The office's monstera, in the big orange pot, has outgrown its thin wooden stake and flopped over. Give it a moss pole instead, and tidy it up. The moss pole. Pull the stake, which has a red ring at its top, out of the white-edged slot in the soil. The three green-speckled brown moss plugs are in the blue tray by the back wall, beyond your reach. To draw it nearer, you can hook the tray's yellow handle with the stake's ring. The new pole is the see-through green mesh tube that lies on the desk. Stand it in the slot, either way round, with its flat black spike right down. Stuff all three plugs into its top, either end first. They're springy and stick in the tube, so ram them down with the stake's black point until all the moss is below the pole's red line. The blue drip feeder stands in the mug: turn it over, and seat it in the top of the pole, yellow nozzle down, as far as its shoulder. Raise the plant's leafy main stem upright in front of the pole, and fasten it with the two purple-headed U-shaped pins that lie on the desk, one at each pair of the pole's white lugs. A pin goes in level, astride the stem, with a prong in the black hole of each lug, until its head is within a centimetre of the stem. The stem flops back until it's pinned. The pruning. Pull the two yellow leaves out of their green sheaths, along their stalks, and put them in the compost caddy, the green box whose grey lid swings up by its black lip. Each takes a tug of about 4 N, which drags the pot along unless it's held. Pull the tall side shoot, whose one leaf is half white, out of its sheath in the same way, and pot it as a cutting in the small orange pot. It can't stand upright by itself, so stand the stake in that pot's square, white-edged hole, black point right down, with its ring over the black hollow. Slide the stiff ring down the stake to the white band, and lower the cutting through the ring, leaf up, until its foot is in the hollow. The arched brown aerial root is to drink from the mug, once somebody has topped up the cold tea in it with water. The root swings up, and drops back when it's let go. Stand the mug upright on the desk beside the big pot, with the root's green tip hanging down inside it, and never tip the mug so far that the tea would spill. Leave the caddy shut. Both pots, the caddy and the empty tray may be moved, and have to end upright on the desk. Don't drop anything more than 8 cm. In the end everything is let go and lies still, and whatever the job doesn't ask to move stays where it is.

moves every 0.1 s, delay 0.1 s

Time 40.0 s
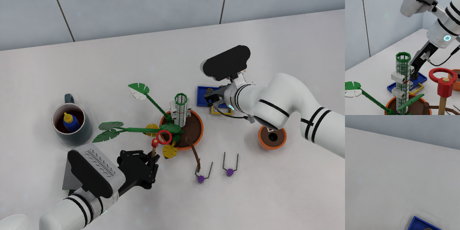C569 R524750358478585547590500544028e579656286 L491724310557557559573499431005e399665233

R498514505504500502500
R497509502503500501500
R498508502
R498507503
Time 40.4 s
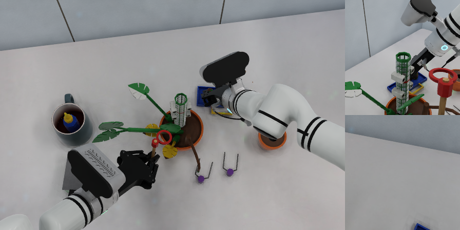C569 R524754360476583551590499543028e578660285 L491724310557557559573499431005e399665233

R498506503
R496505502
R497505502
R497503501
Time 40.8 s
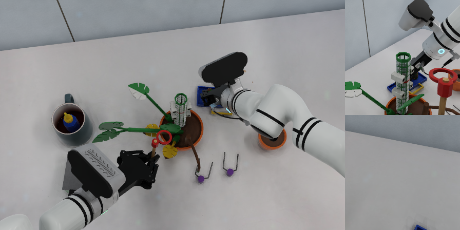C569 R523756361476583551590499543028e576661285 L491724310557557559573499431005e399665233

R497502501
R498503502
R499503502
R498502500500500501471
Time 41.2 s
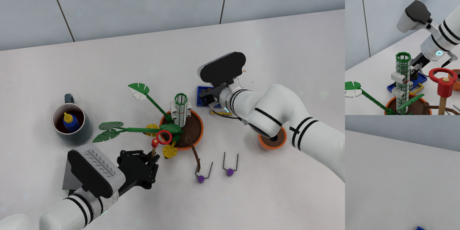C569 R523757361476583551590499543028e574661285 L491724310557557559573499431005e399665233

R499501500500500501472
R500501499500500500483
R501501500500500500483
R500501499500500500483
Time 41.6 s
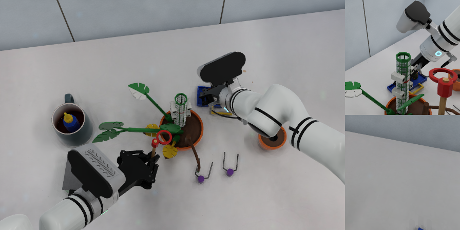C569 R522757362476582551590499544018e574662285 L491724310557557559573499431005e399665233

hold
hold
hold
hold
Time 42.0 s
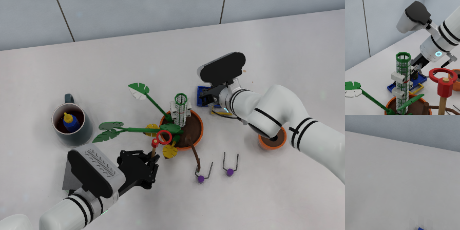C569 R522757362476582551590500543018e574661285 L491724310557557559573499431005e399665233

R500496499
R501492498
R503482499
R505474499
R503464494503499498490
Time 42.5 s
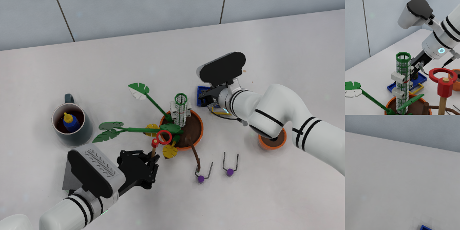C569 R521752359475583550590501544018e578659285 L491724310557557559573499431005e399665233

R503458489505498496490
R500451485505497494490
R499448483505497494490
R492444485504494495490
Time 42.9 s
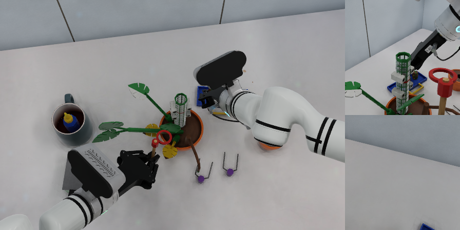C569 R520734351478582553588493547018e585651287 L491724310557557559573499431005e399665233

R490444487502493495490
R485445488499491498490e503469508
R480447487497488501490e504470505
R482465488497490503490
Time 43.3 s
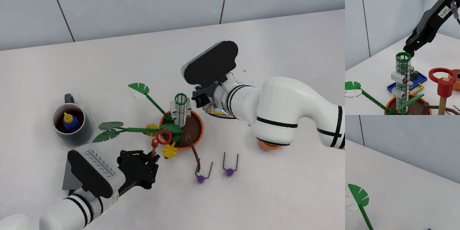C569 R514713344473583548580492559018e587641290 L491724310557557559573499431005e399665233

R484480492499493503490
R486489492499494503490
R487489494500495503490
R490491496500496502490
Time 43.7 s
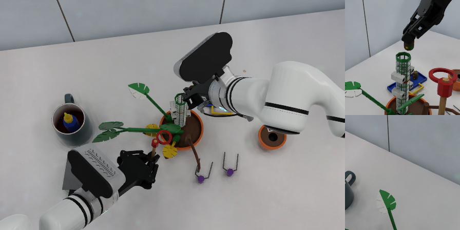C569 R508708340466583544575496566018e587636290 L491724310557557559573499431005e399665233

R493494498500497501490
R494495499
R494497500500499501490
R493498499500498501490
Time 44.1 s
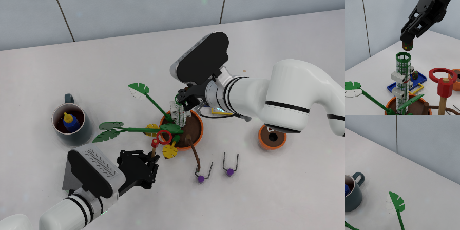C569 R505706339464583542573497568018e587636291 L491724310557557559573499431005e399665233

R494498498500498502490
R494498498
R494499498500498501490
R495499499
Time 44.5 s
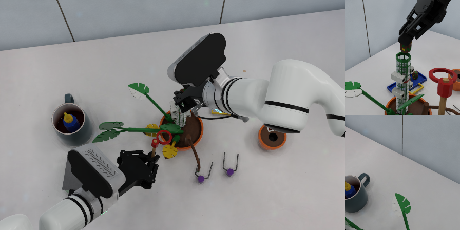C569 R503706338461583541571498570018e587636291 L491724310557557559573499431005e399665233

R497498500
R498498501
R499499501
R499499501
R499499501
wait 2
R499500501
R499501501
R499503501
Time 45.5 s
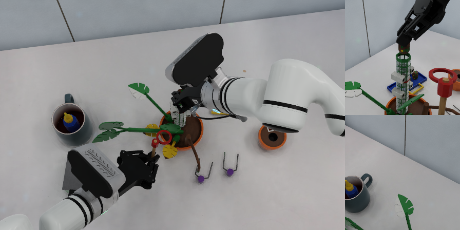C569 R503706338461582541571499571018e587637291 L491724310557557559573499431005e399665233

R500505501501500501490
R500505500
R501506499
R500506499
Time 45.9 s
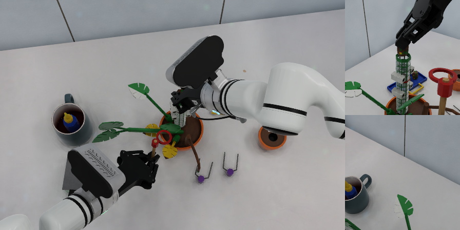C569 R502708338460582542571498571018e587638290 L491724310557557559573499431005e399665233

R501507499
R501504500
R501504500
R501505500
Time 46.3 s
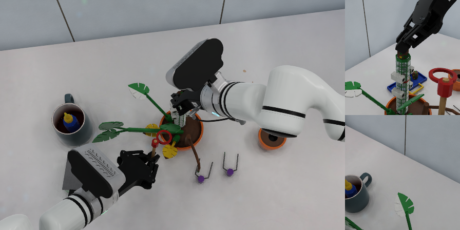C569 R502709338460581542571498571018e587639290 L491724310557557559573499431005e399665233

R501507499
R501504499
R501503499
R501503500
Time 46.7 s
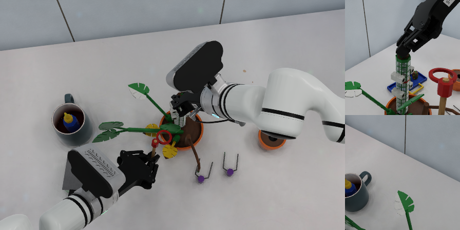C569 R503711338460582542571498571018e587640290 L491724310557557559573499431005e399665233

R500503499
R501502500
hold
hold
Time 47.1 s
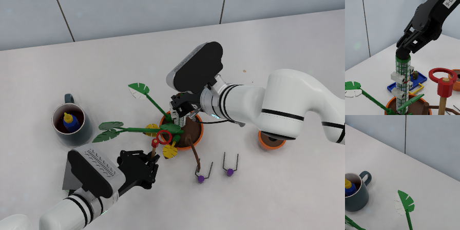C569 R503712338460582542571499571018e587640290 L491724310557557559573499431005e399665233

hold
hold
R500501500500500500514
R500500500500500500509
R500500500500500500507
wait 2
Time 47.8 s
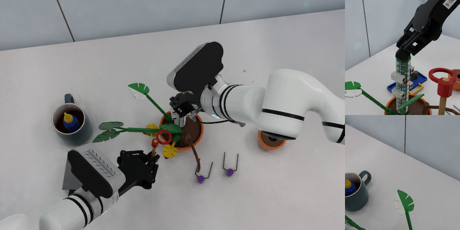C569 R503712338460582542571499571027e588640290 L491724310557557559573499431005e399665233

hold
R501496499
R502492498
R505483498
R507477498
R516486502501504502500
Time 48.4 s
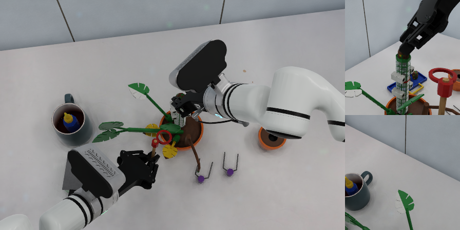C569 R504706337460582541571499571027e590638289 L491724310557557559573499431005e399665233

R525498505501508502500
R530515509500511500500
R527523512499511499500
R523526510499510499500
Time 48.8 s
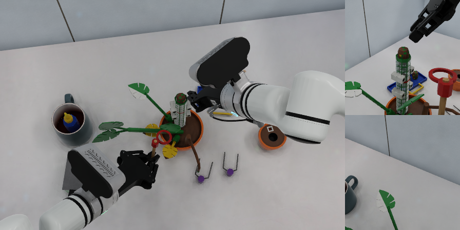C569 R514710340465581546580500561027e594639287 L491724310557557559573499431005e399665233

R519527509498511498500
R517529509496511497500
R515530508496510497500
R515530508495509497500
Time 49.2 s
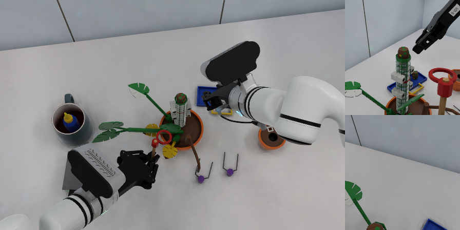C569 R522721344475584548588499547027e592645286 L491724310557557559573499431005e399665233

R515532507493509497500
R514530508493509497500
R505517504496504498500
R503513503496503499500
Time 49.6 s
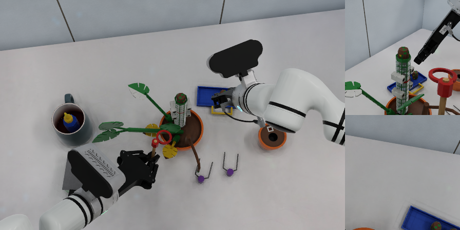C569 R529733347484589543593498537027e588648287 L491724310557557559573499431005e399665233

R506514505496504499500
R508515505496505499500
R504513503496503500500
R503510503497502500500
